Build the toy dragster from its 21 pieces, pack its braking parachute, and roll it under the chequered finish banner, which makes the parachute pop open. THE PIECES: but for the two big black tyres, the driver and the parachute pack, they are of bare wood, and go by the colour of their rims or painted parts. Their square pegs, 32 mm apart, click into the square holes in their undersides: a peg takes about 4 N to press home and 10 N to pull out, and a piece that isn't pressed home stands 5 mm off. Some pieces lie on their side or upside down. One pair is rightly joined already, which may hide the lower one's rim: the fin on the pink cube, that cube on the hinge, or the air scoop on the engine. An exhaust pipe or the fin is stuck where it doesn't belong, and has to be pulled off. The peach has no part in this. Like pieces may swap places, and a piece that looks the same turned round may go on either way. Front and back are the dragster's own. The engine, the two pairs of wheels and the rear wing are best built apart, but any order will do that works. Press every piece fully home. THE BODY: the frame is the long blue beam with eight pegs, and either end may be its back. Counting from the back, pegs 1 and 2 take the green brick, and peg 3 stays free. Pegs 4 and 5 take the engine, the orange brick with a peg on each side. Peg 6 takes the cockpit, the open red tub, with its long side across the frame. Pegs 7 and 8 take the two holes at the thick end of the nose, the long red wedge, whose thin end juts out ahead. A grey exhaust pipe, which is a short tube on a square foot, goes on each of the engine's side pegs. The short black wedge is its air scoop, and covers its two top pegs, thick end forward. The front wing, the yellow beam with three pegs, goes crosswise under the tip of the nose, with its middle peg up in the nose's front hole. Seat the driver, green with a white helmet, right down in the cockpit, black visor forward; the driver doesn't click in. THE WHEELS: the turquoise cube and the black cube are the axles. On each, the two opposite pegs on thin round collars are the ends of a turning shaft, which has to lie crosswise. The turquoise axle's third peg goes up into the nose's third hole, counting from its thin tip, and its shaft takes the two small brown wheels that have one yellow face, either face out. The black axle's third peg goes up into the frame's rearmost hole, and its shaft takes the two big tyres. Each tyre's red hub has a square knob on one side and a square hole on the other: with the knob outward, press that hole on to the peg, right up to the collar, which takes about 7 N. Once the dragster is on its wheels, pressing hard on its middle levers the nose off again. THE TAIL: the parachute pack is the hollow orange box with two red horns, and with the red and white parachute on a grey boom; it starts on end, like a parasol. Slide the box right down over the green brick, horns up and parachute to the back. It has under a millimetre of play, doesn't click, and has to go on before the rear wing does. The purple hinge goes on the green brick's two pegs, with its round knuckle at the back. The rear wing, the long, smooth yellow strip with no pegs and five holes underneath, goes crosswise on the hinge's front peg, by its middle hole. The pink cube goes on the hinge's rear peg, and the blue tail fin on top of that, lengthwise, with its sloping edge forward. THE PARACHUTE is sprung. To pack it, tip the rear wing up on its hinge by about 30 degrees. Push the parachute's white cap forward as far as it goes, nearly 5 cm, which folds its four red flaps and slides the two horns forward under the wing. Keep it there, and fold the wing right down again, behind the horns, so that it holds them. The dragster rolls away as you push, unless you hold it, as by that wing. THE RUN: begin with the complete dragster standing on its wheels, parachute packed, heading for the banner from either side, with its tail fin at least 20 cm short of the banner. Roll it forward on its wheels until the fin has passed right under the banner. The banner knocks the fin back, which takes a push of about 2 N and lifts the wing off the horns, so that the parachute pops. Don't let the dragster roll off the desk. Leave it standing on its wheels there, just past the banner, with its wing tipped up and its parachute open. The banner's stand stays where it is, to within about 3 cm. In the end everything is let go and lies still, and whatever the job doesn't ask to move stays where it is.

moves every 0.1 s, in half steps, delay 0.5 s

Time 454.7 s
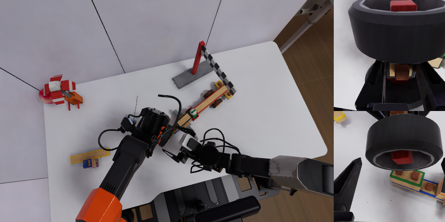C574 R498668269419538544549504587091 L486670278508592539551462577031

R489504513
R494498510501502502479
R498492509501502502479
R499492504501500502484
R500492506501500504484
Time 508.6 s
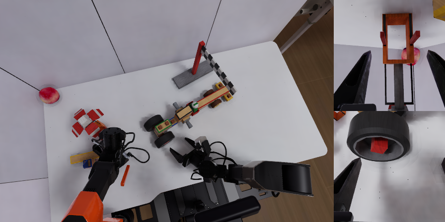C574 R508692267430539560571551549092 L431688275451571551428500431066

L479532514
L481528514
L486522510
L491508507500498500463
L497498503502498499463
L499476502502500501475
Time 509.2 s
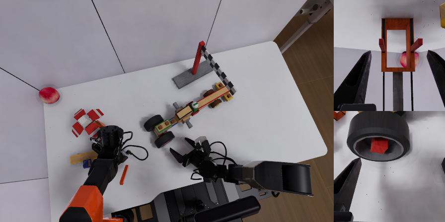C574 R508692267430539560571551549092 L429692277451572550429501429066

L500456500501500502484
L509436487502494491484
L521420478505488482484
L532420472504484476490
L538424473503482474490
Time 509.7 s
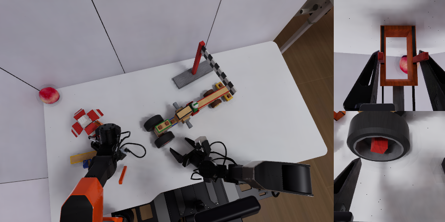C574 R508692267430539560571551549092 L427695278451572549430501429045

L544434477501482473490
L545440483500480471490
L549446488500480471490
L550450492501482473490
L550454494498482471490
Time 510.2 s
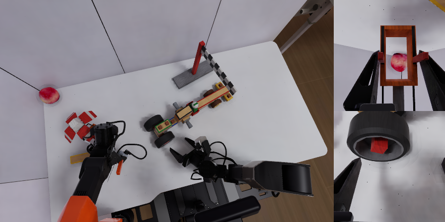C574 R508692267430539560571551549092 L430683272456579542438508422045

L551458496498480471490
L552460500500480471490
L552464502498482471490
L551466503498482471490
L551470504498480471490
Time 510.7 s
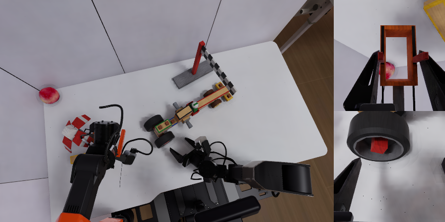C574 R508692267430539560571551549092 L441671267471590534458520411045

L553472504498480471490
L554474506498482471490
L554476508500482471490
L553478510500480471490
L553480510498480471490
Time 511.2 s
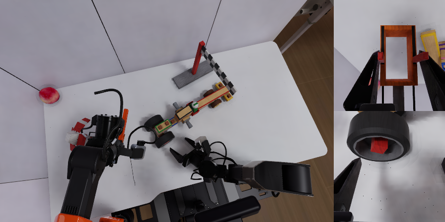C574 R508692267430539560571551549092 L454663266490596527483526405045

L553482512498480471490
L554484516498482471490
L553486518498482471490
L553490520498480471490
L554494522500480471490
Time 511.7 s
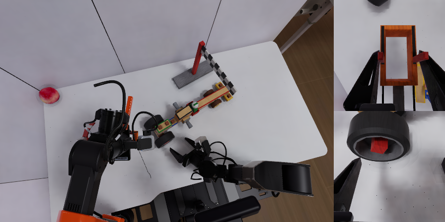C574 R508692267430539560571551549092 L466658267511596526508525403045

L555498524500482471490
L552502523498482471490
L549508528498482471490
L545514529497484474490
L533512520497488482490
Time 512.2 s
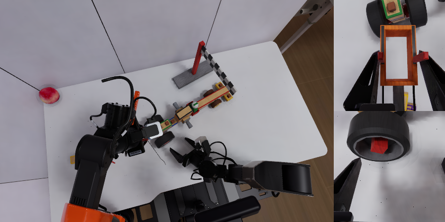C574 R508692267430539560571551549092 L479656271531591527533516407045

L524512518499492488490
L519512517499494490490
L517514518500494492490
L516512514500496492490
L513508509500498494490
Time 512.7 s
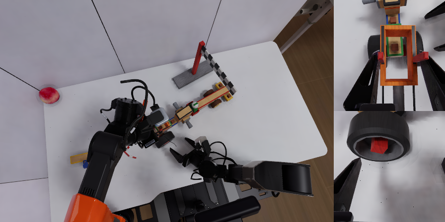C574 R508692267430539560571551549092 L491658279547582532551504414045

L507510504
L502512501
L500512500499498498490
L500510500
L499506498
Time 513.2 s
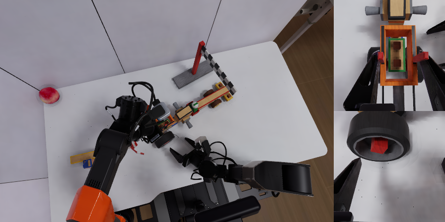C574 R508692267430539560571551549092 L494661283551579534556500417045

hold
L500496500
L500494500
L500494500
L500494500
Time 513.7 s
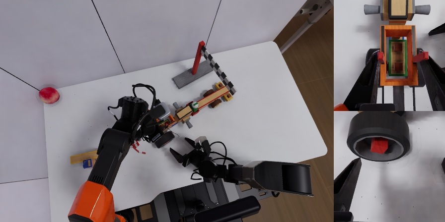C574 R508692267430539560571551549092 L495664284552578534556498417045

hold
hold
hold
L503510497500502500490
L507516496498504501490
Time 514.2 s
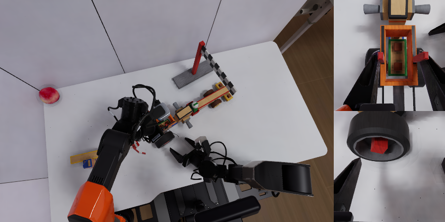C574 R508692267430539560571551549092 L495664284552578534557499418045

L507516496
L504514499
L500514500
L499514498
L500512500
L500510500
L500510500
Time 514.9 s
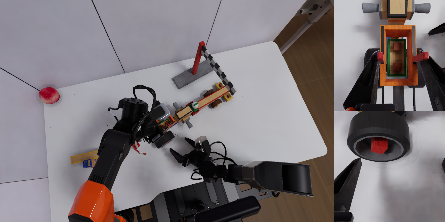C574 R508692267430539560571551549092 L495666283552578534556498417045

L499510498
L499508498
L500504500
hold
hold
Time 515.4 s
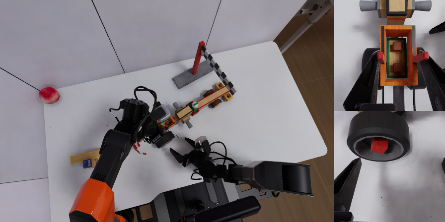C574 R508692267430539560571551549092 L495668283553578533556498417045

hold
L498508501
L498516499
L495522497
L497524497
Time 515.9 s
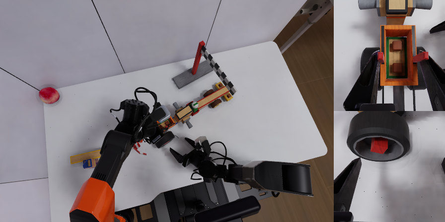C574 R508692267430539560571551549092 L495670283553578533556498417045

L498514499
L498512499
L498514499498500501490
L498516499
L498516499
L497518497
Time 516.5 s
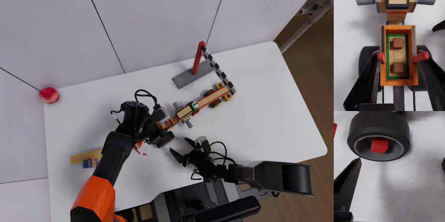C574 R508692267430539560571551549092 L495673283553578533556498417045

L497518497
L499512498
L499506498
L499506498
L498506499
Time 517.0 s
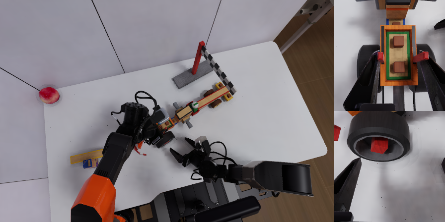C574 R508692267430539560571551549092 L494676283553578533556498417045

L499506498
L499506498
L499504498
hold
L500498500
L501492502501500498490
L501492502501500498523
L502496499501500498523
L502496501501500498517
hold
L501496502
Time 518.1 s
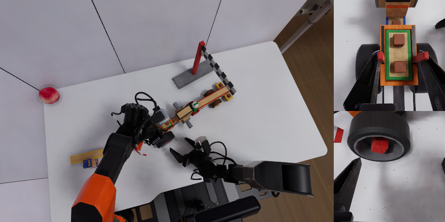C574 R508692267430539560571551549092 L494677282553578533555497417045

L502496501
hold
L495482497
L490466493
L478440489
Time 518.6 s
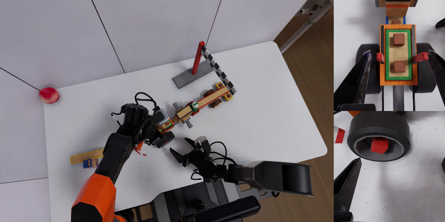C574 R508692267430539560571551549092 L494677282553578533555497417066

L473420485502496501500
L459430478504484501500
L448448469506474500500
L447468465502474499500
L446482461502474499500
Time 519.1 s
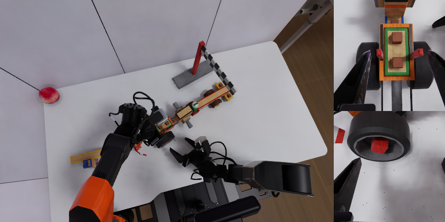C574 R508692267430539560571551549092 L493674281554578532555496417066

L440490456502472499500
L449498460500476500500
L449498460502476501494
L444502457504472501494
L449506460502476499500
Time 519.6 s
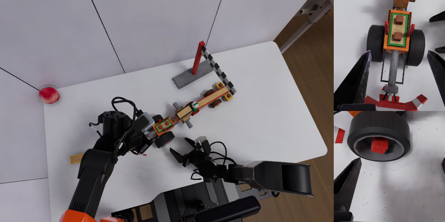C574 R508692267430539560571551549092 L483660275548577543567499426066

L449506460502476499500
L443510458502472499500
L450514462500474500500
L449514460502474499495
L445518459504472499495
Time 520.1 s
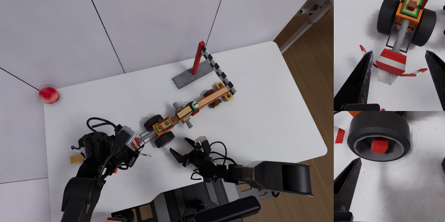C574 R508692267430539560571551549092 L470660265538576553582500443062

L452518462501476498500
L452518463502476499500
L446524461502472501500
L450524464500476500500
L451526466502476499500
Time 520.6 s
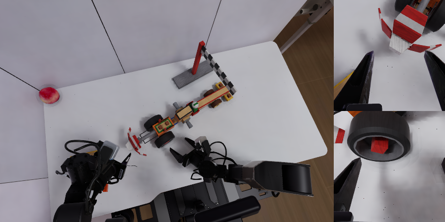C574 R508692267430539560571551549092 L458662257526575561592500461058

L444530464502470499500
L449532466500472500500
L450532468502474499500
L446538469502472499500
L450538470499472498500
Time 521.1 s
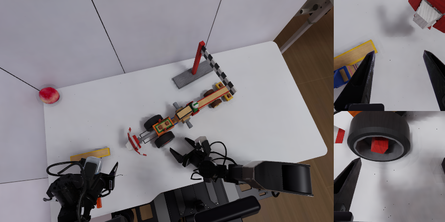C574 R508692267430539560571551549092 L446667248513573567598500481057

L459538478499476498500
L465536485501480498500
L469536486499482496500
L474530489499486496500
L481524491499490498500
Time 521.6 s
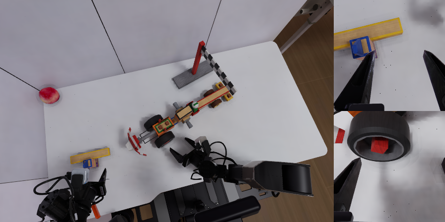C574 R508692267430539560571551549092 L433674241498572569600500503057

L486522494499492498500
L489518497499492498500
L491518498498494499500
L491516498498494501500
L492518500
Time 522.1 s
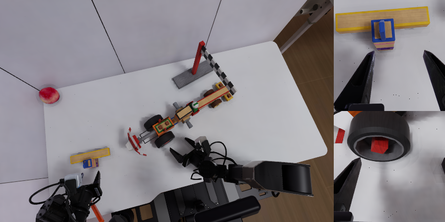C574 R508692267430539560571551549092 L426681238489571569598499517057

L494518500499496498500
L496514499
L498506499
hold
hold
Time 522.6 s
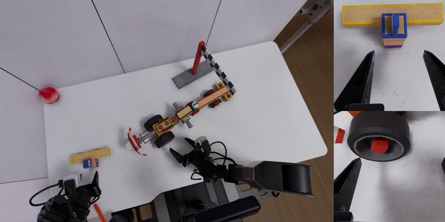C574 R508692267430539560571551549092 L423685237485571569597499522057

hold
L496508516501500502500
L494514531502500501500
L497532540
L497544542
L501544533
L505534524
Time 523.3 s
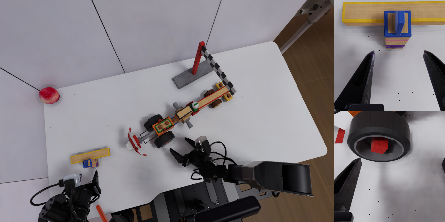C574 R508692267430539560571551549092 L422686238483571569597499525057

L503516512500502500460
L504500507502504501460
L502480501500502500460
L500462500500502500469
L491436507501508504469
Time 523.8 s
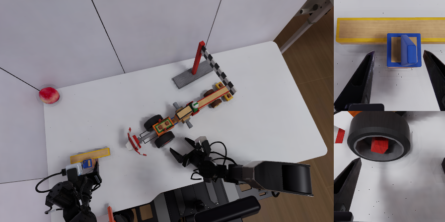C574 R508692267430539560571551549092 L419693246483570569597499525057

L485418514504516505469
L486408523503522503490
L491406527501526502490
L508402537499530502490
L524402543499534502490
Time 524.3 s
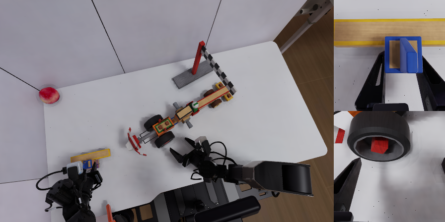C574 R508692267430539560571551549092 L420691246486572568597498523031

L547408551499538504490
L558414552499538504490
L575424554499538502490
L584430555500536500490
L582446548501534502490
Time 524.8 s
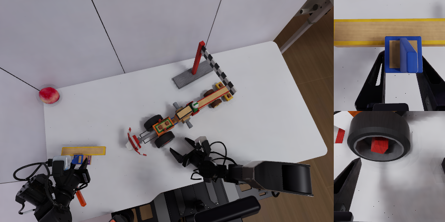C574 R508692267430539560571551549092 L421671251500573569600499501031

L573460540501530502490
L570468534500526500490
L572474534501524502490
L574478533501524502490
L578480532500526500490
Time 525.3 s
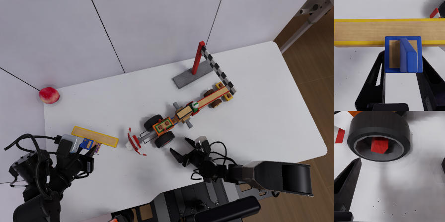C574 R508692267430539560571551549092 L436653263519574564596500472031

L577486530500526500490
L577492530501526502490
L578496528499526502490
L578502526499526502490
L579508524501526502490
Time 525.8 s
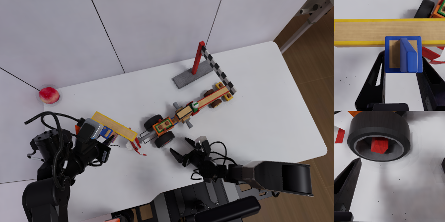C574 R508692267430539560571551549092 L453647271531575558588500453031

L579512522501526502490
L576518520500526500490
L573522517502526499490
L566524515502524499490
L548516509500516500490
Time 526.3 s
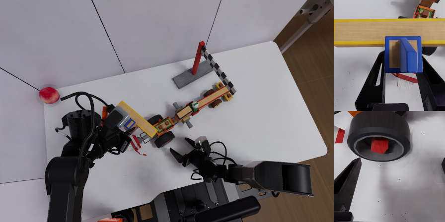C574 R508692267430539560571551549092 L470647277541577550577501436031

L538516504500514500490
L534514503502512499490
L532514503502512499490
L527516501500510500490
L523512502500508500490
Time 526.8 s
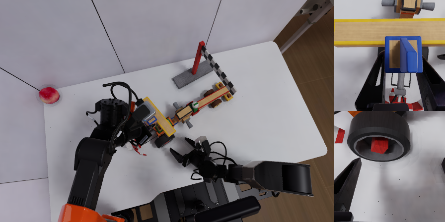C574 R508692267430539560571551549092 L485653281548577541564501423031

L516508500500506500490
L508506500
L504508499
L502512499
L499512498
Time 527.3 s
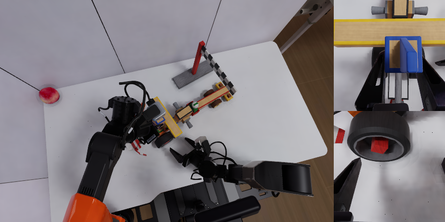C574 R508692267430539560571551549092 L492656282551578537558501418031

L499510498
L500506500
hold
L501496502
L501496502
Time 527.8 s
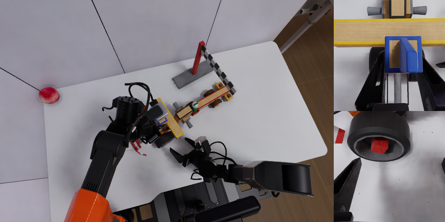C574 R508692267430539560571551549092 L493659283552577536556501417031

L501496502
L500496500
hold
hold
hold
hold
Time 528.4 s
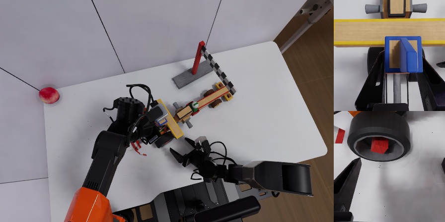C574 R508692267430539560571551549092 L493661282552578535555500417031

hold
L504508499
L506516498
L506516498
L506516498
L505514496
L501514498
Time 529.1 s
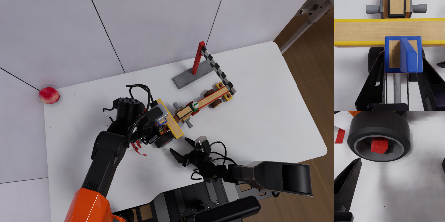C574 R508692267430539560571551549092 L493660282552577536555501417031

L498510499
L498508499
L500508500
L499508498
L499508498
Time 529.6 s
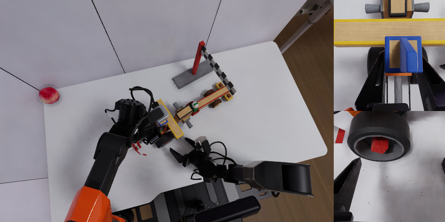C574 R508692267430539560571551549092 L493663283552577536555502417031

L499506498
L499506498
L499506498
L499506498
L499506498
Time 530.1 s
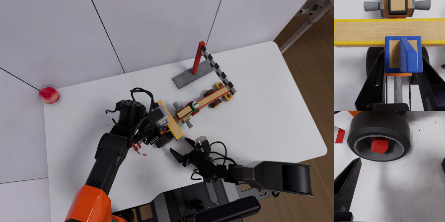C574 R508692267430539560571551549092 L493665282552577536555502417031

L499504498
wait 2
L501502498
L503502495
L504502493
L504502493
L504500493
L504500493
L505498495
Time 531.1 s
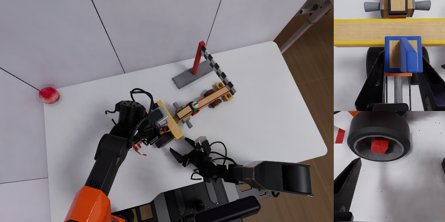C574 R508692267430539560571551549092 L493665282552577537556502417031

L505496496
L508494498
L508494498
L508494498
L504496499
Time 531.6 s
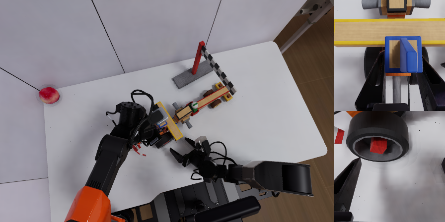C574 R508692267430539560571551549092 L493666281552578536556501417031

L504498499
L502498499
hold
hold
hold
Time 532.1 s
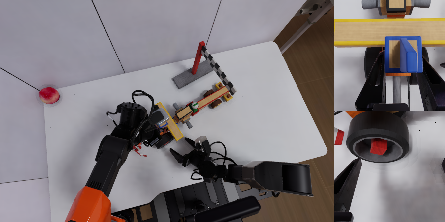C574 R508692267430539560571551549092 L493666281552578536556501417031

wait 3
L498506499496498501490
L495512497
L496512499
L496516499497500503490
L493520498
L495518497
L493522496493498504490
L493526496491498505490
L493526496491498505490
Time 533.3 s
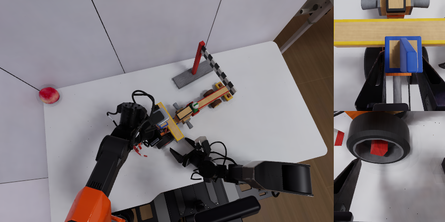C574 R508692267430539560571551549092 L494666281552578536556501417031

L493524496491498505490
L492524494493498504490
L492524494493498504490
L493524496493498504490
L493524496491498505490
L493524496493500504490
L493522496493500504490
L495518495493500504490
